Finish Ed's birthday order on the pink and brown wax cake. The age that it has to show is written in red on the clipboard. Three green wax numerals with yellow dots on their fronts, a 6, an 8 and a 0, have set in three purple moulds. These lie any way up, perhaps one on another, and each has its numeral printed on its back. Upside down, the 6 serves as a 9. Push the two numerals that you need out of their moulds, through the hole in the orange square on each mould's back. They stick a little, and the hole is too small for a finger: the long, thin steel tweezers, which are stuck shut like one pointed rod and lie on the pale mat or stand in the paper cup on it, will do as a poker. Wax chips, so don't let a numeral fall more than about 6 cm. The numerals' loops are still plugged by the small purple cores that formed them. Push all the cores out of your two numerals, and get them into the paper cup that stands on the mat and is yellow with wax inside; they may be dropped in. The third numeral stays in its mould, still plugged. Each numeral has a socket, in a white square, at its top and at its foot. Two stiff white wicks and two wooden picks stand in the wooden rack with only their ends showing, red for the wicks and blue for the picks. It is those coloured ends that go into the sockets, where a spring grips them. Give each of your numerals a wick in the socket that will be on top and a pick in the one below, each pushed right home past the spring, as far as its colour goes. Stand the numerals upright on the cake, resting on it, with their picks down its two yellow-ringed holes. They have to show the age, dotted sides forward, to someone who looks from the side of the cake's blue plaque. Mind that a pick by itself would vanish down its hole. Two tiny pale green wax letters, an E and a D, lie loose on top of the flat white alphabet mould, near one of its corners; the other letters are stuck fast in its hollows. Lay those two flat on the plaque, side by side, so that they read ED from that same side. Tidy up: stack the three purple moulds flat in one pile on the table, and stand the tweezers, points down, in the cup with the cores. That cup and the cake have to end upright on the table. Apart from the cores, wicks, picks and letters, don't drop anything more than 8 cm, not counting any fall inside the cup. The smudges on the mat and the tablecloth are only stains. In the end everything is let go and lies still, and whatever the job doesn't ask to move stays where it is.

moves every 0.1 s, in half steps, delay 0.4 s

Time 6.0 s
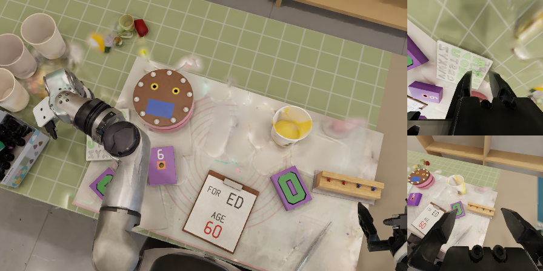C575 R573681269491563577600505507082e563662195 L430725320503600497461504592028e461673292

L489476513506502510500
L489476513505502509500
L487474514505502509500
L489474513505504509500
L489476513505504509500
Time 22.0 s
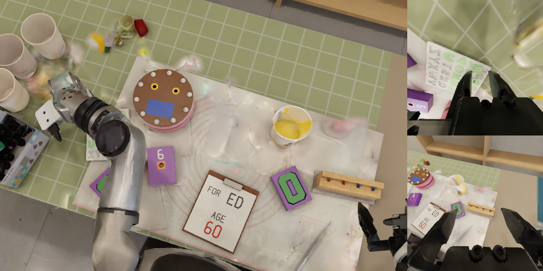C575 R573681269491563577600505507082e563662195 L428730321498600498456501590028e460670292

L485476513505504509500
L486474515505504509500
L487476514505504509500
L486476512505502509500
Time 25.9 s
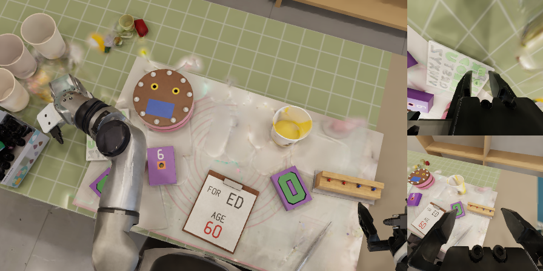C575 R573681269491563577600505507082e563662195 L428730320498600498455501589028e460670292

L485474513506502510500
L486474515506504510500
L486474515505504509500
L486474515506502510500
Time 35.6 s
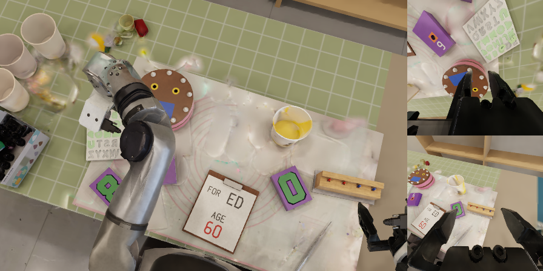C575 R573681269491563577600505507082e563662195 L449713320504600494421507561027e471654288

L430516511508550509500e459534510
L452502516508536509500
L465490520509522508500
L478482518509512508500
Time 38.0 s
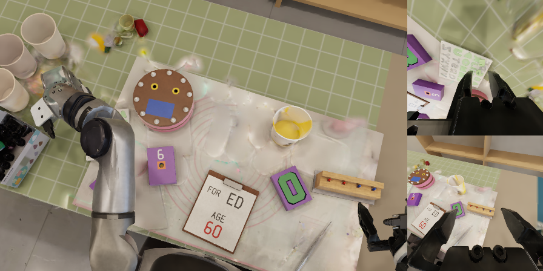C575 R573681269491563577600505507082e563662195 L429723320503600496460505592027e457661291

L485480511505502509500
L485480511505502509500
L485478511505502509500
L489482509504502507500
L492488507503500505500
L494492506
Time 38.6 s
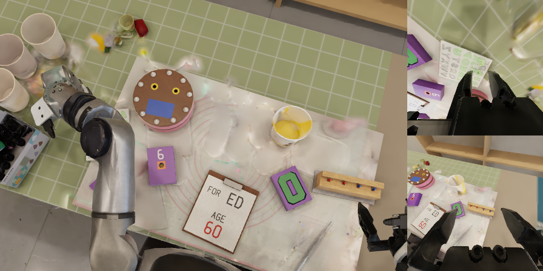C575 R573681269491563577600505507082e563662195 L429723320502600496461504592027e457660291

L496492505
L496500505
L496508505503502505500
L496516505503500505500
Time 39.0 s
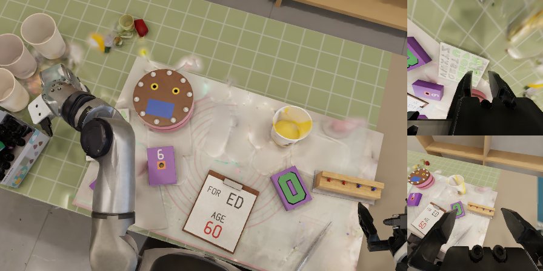C575 R573681269491563577600505507082e563662195 L428721320500600497461503592027e457660291

L498520504505500504500
L498520504505500504500
L498518504506500503500
L498510504
L498508504
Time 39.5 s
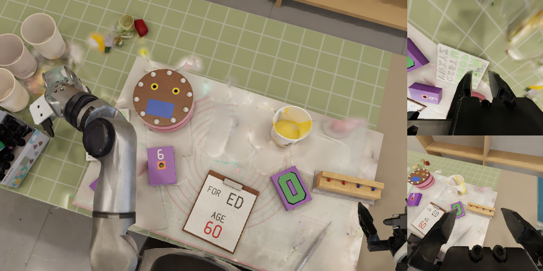C575 R573681269491563577600505507082e563662195 L428724320498600498461501592027e458662291

L498508504
L499504505e505516501
L498504508e507516500
L495502507
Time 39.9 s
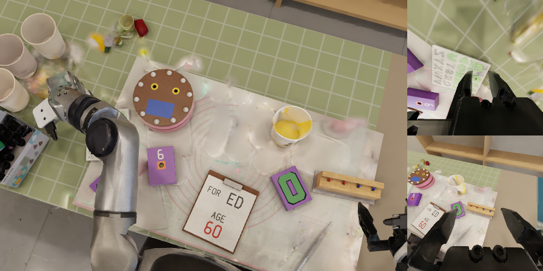C575 R573681269491563577600505507082e563662195 L428727320497600500461499592027e458664292

L492500507
L494502506
L497504506
L497500506
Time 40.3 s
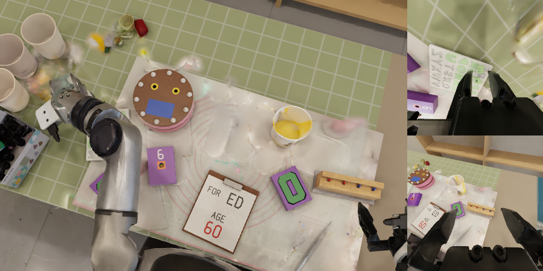C575 R573681269491563577600505507082e563662195 L428730320498600500461500592027e459666292

L497498506
L497496506
L496494505
L496494505
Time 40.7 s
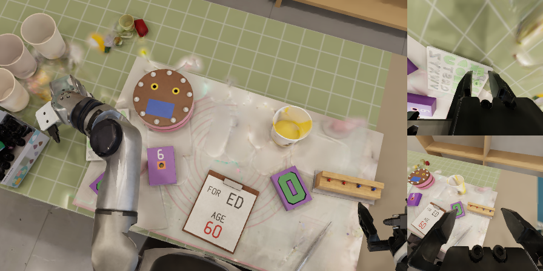C575 R573681269491563577600505507082e563662195 L428731320498600500461500592027e458667292

L496494505
L496494505
L496494505
L496494505
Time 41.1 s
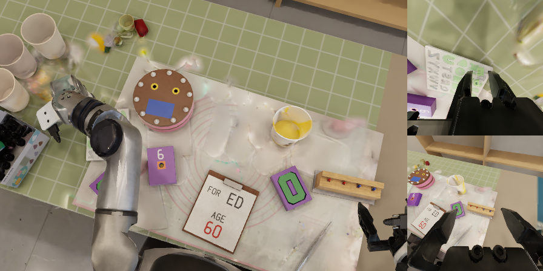C575 R573681269491563577600505507082e563662195 L428731320498600500461499592027e458667292

L496494505
L498496504
L499496503
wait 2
L502502499
L503506498496500498500
L503506498
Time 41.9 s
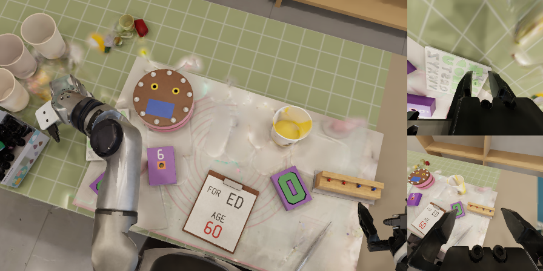C575 R573681269491563577600505507082e563662195 L428731321497600500461498592027e458667292

L502504499
hold
hold
hold
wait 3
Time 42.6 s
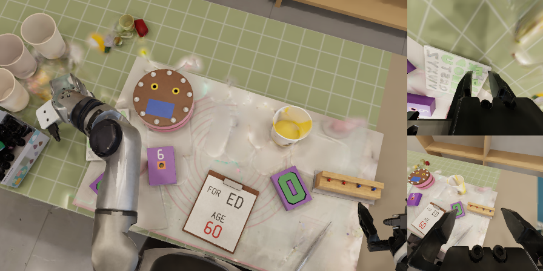C575 R573681269491563577600505507082e563662195 L428731321498600499461500592027e458668292

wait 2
L500500500500500500473
L500500500500500500473
L500500500500500500485
L500500500500500500490
L500500500500500500490
L500500500500500500490
L500492500
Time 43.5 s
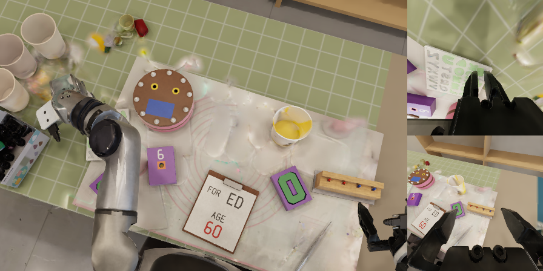C575 R573681269491563577600505507082e563662195 L428731321498600499461500592011e458667292

L500484500
L506456503502492503490
L510432506504486507490
L533412513508460514490
L552404518511438519490
L572420516512424514490
L573440511513420506490
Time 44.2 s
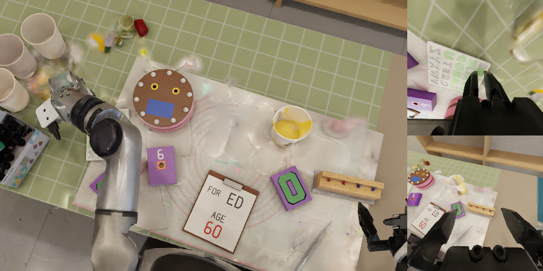C575 R573681269491563577600505507082e563662195 L431723323497600502456497590011e464662291

L578468503507422496490
L589480502504428491490
L591496498500436488490
L590508492496442486490
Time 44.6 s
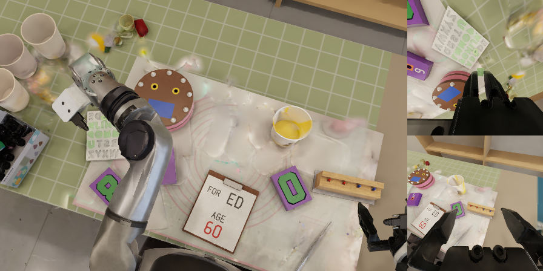C575 R573681269491563577600505507082e563662195 L443711325489599505429488570011e474657288

L572510493493454488490
L560508493494466490490
L537502497497480495490
L526500497498488497490
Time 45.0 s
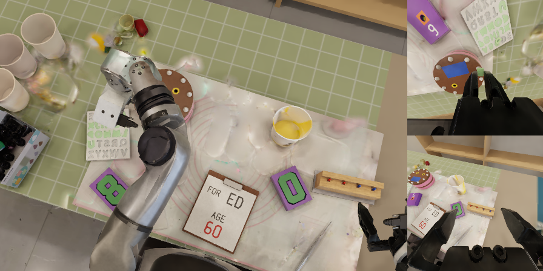C575 R573681269491563577600505507082e563662195 L458711324494600502407494537011e479659287

L511498498
Le494490501
L498496501e496488500
L498496501
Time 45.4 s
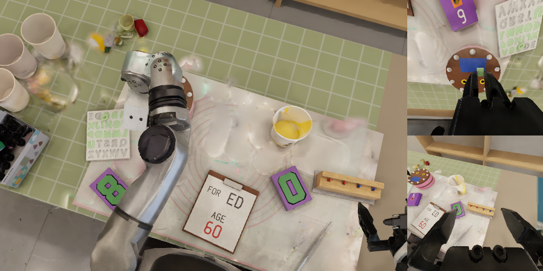C575 R573681269491563577600505507082e563662195 L467713323500600498402500522011e478662288

L498496501
L497494502
L497494502
L497494502
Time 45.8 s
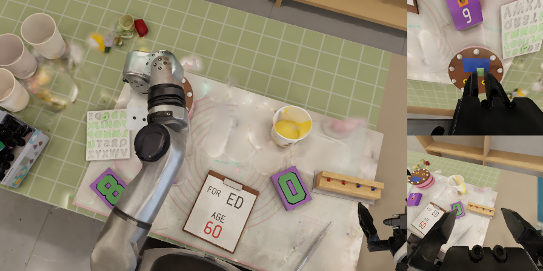C575 R573681269491563577600505507082e563662195 L468713323501600497402502520011e477662288

L497494502
L497494502
L497494502
L498494501
L498494501
L498496501
L498494501
L498494501
L498494501
L498494501
L498494501
L498494501
L498494501
L498494501
L498494501
L499494503
L499494503
L498504501501510502490
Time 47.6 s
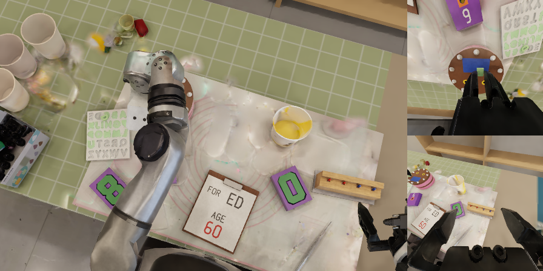C575 R573681269491563577600505507082e563662195 L467713323501600497402501520011e477662288

L496512498501518502490
L497516499501520502490
L500514500500518500490
L498510501501516502490
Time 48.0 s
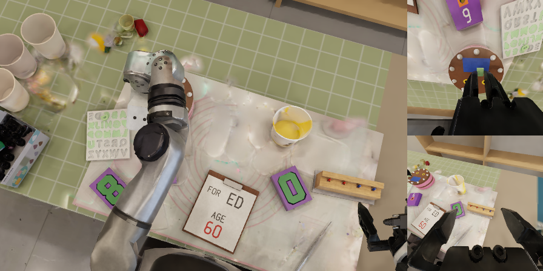C575 R573681269491563577600505507082e563662195 L467713323500600497402501521011e478661288

L500508500501512502490
L500508500501508502490
L499506503
L501508502
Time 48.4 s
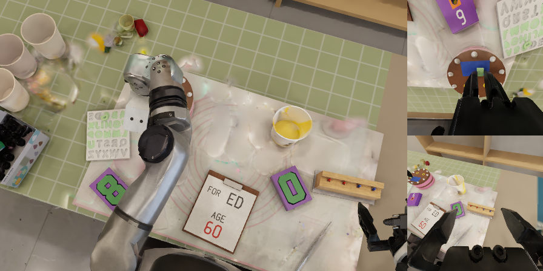C575 R573681269491563577600505507082e563662195 L467716323500600497405501532011e479661287

L500506500
hold
hold
hold
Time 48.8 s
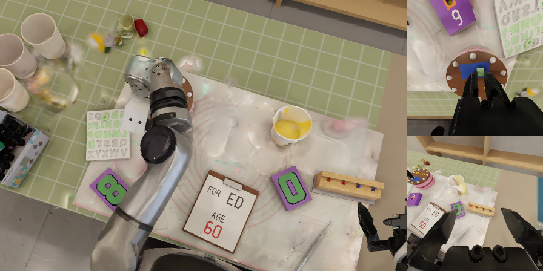C575 R573681269491563577600505507082e563662195 L467718323500600497406501534011e480662287

hold
hold
hold
L499498503500500500514
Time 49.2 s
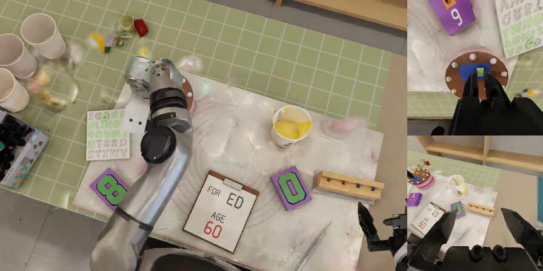C575 R573681269491563577600505507082e563662195 L467718323500600497406501534011e480662287

L501498502500500500510
L499498503500500500507
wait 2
L496500498
L496466498
L496432498
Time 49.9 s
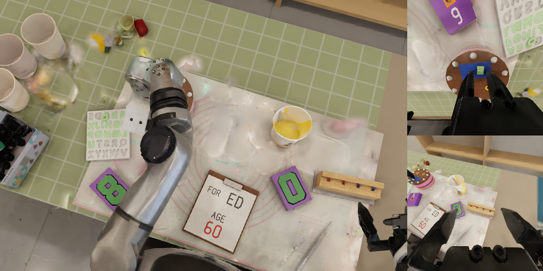C575 R573681269491563577600505507082e563662195 L467718323500600498406501535020e480662287

L495442499
L493472500
L496494500
L497496502
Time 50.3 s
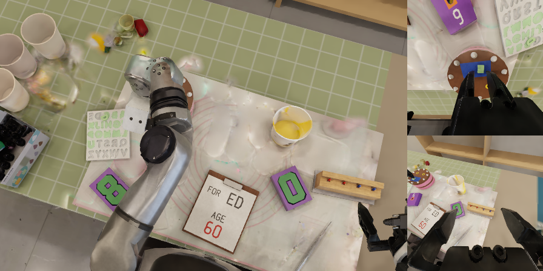C575 R573681269491563577600505507082e563662195 L468713323501600497406502535020e480661287

L497498502
L496498500
L496498500
L496500500
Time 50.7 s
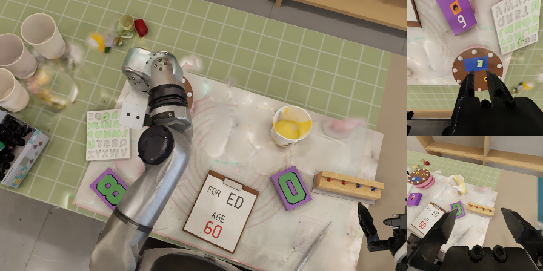C575 R573681269491563577600505507082e563662195 L467710323500600497406501534020e479658286

hold
hold
hold
hold
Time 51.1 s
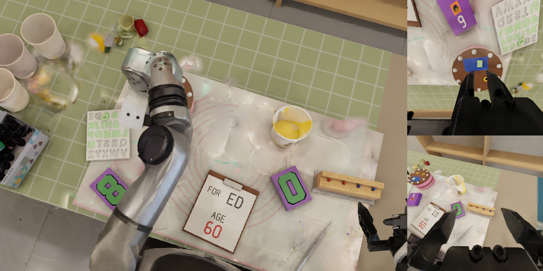C575 R573681269491563577600505507082e563662195 L467710323500600497406501534020e479658286

hold
hold
hold
hold
L490496499503494501512
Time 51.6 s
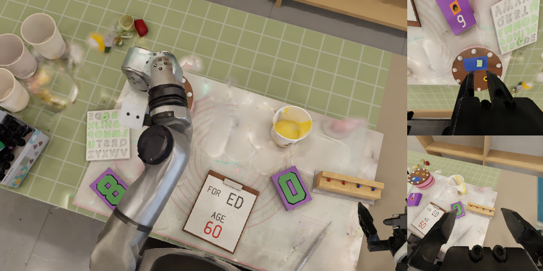C575 R573681269491563577600505507082e563662195 L467710323500600497406501534020e479658286

L483494498504488500512
L459492496511470498508
L442492496517456497500
L418506494521440497500
L406522494524432498500
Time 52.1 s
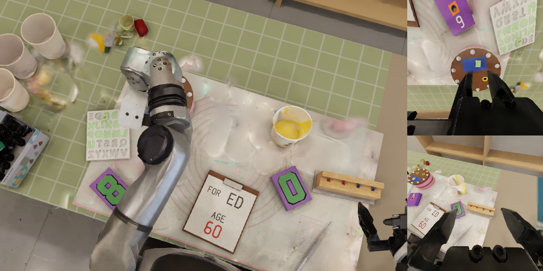C575 R573681269491563577600505507082e563662195 L464709323498600498404499529031e479657286

L406540497527432498500
L408554498527434498500
L429552502522448499500
L443546505521460500500
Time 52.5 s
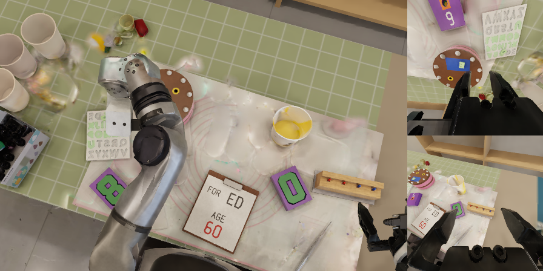C575 R573681269491563577600505507082e563662195 L452710321497600507400497501032e477656287

L469530506513476499500
L480518505511484498500
L491506505506492499500
L495502503504494500500
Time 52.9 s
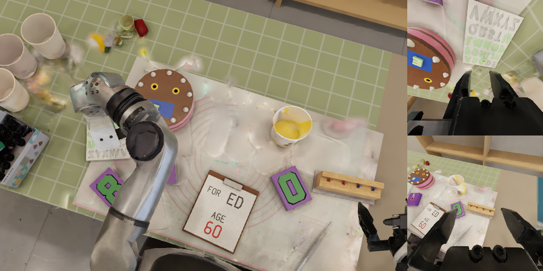C575 R573681269491563577600505507082e563662195 L438720320493598517405499468032e474660289

hold
hold
hold
hold
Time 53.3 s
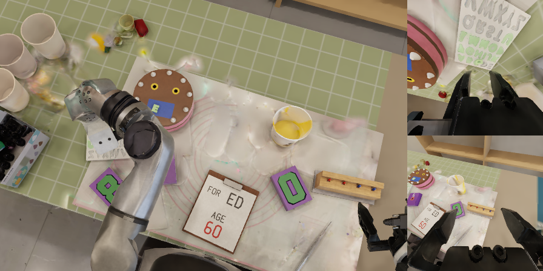C575 R573681269491563577600505507082e563662195 L436722321492598520407500462032e472663290

hold
hold
hold
L501504502
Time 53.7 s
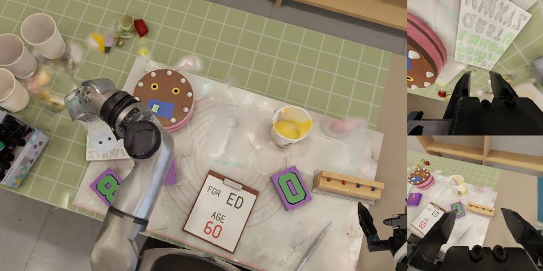C575 R573681269491563577600505507082e563662195 L436722321492598520408501461032e472663290

L501510502500498500500
L501512502
L502508503500498500500
L502508503500498500500
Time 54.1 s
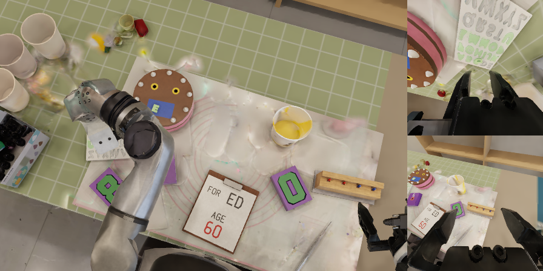C575 R573681269491563577600505507082e563662195 L436722321492598521408501461032e472663290

L505510504500496500500
L502514503
L505510504
L502510503502498499500
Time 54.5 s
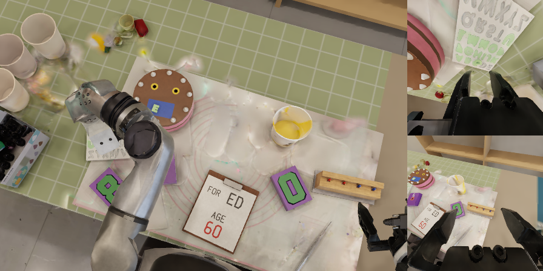C575 R573681269491563577600505507082e563662195 L436724321491598520409500459032e472665290

L502510503502496499500
L504514502
L504510502501496497500
L504510502
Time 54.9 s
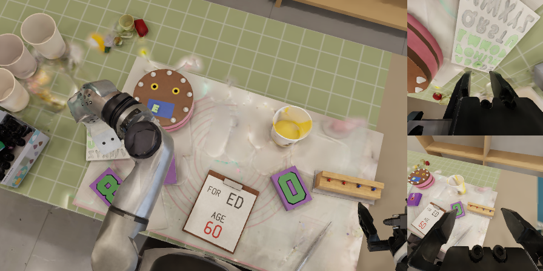C575 R573681269491563577600505507082e563662195 L436726321490598520410500457032e472666290

L504512502
L504514502
L502514503
L503510505
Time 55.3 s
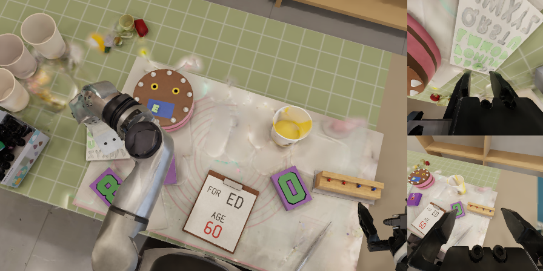C575 R573681269491563577600505507082e563662195 L436728321490597520411500455032e472667290

L502510503
L504508502
L503508501
L503508501
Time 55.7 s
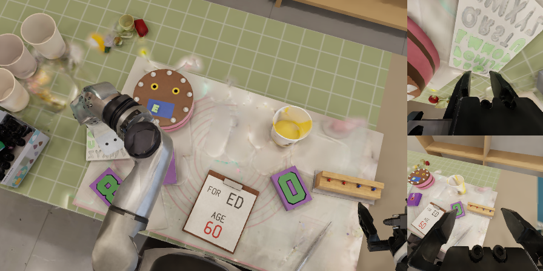C575 R573681269491563577600505507082e563662195 L436730321490598520411500455032e471668290

L503510501
L503510501
L504510502
L500500500
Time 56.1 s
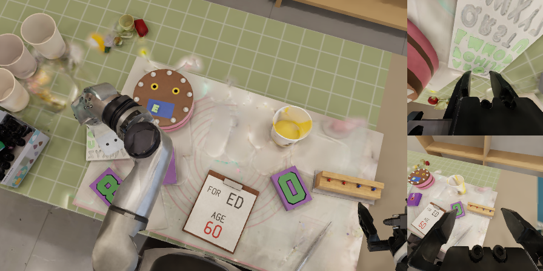C575 R573681269491563577600505507082e563662195 L436731322490598520411500455032e471669291

L500500500500500500500
L499500498
hold
hold
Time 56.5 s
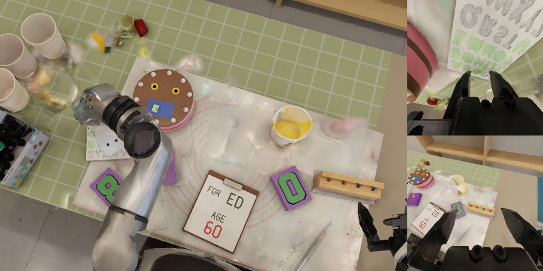C575 R573681269491563577600505507082e563662195 L436731322490598520411500454032e471669291

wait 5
L502500499500500500468
L500500500500500500468
L504502500499500498481
L504502500499500498485
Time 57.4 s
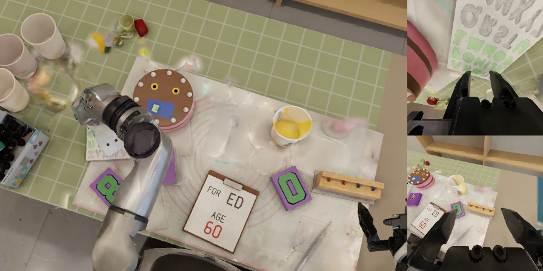C575 R573681269491563577600505507082e563662195 L436731322490597520411500454032e471669291

L504500500499500498485
L504500500501500497485
L503494498
L504486500
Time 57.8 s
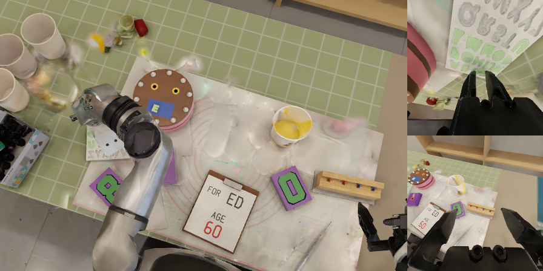C575 R573681269491563577600505507082e563662195 L435731322489597520411499454015e471669291

L495458499500498507490
L482432497499498514490
L450398494502494540490
L423380491504492562490
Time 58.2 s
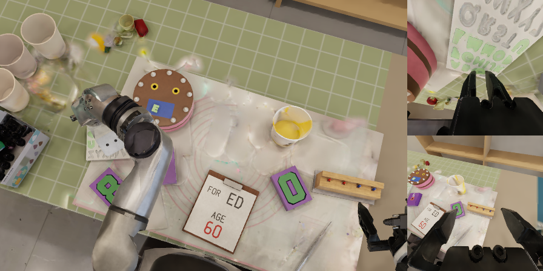C575 R573681269491563577600505507082e563662195 L436730322490597521411501455015e472667290

L407366491506490578490
L399358494509488583490
L405350495509488583490
L411346494511490584490
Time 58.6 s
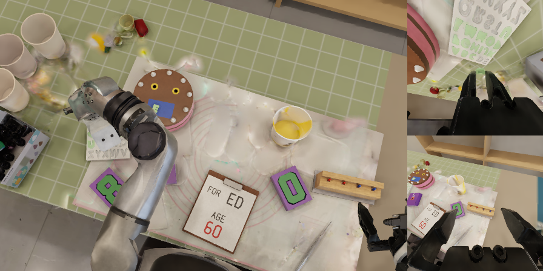C575 R573681269491563577600505507082e563662195 L431716322473593523412485454015e475663289

L425338490511490586490
L436334486510488589490
L457328481508486590490
L471324478509486592490
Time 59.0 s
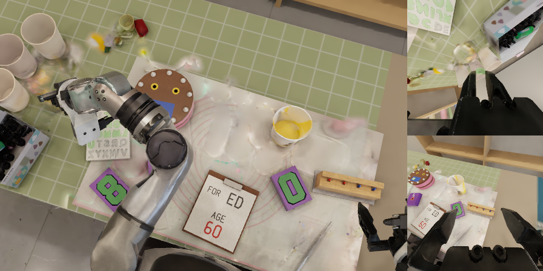C575 R573681269491563577600505507082e563662195 L415693322432569524430450448015e481662287

L491322473509486592490
L504322467511484591490e507516496
L526324464510484589490e505512497
L538328462509482587490
